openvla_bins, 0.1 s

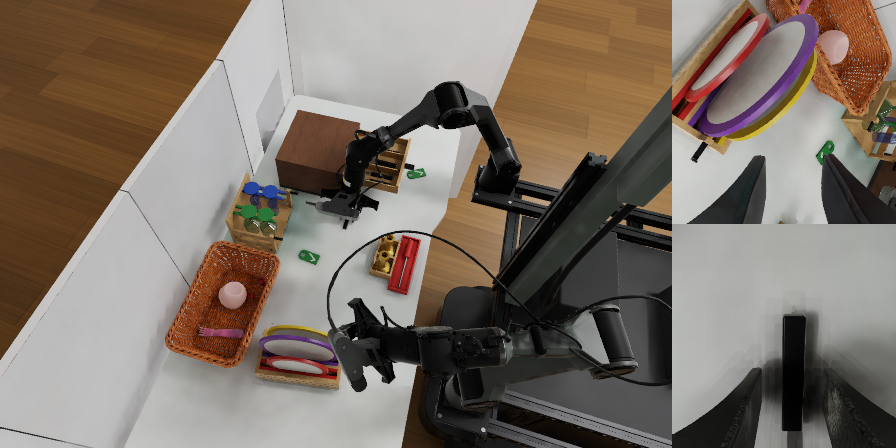R 34 -21 1291, -4 65 76, -96 -24 15, 30. L 21 218 855, -58 10 81, -39 -91 -16, 30. Camera 1107, 0 -52 -85

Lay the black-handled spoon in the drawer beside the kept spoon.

128 128 128 128 128 128 67 128 128 128 128 128 128 77
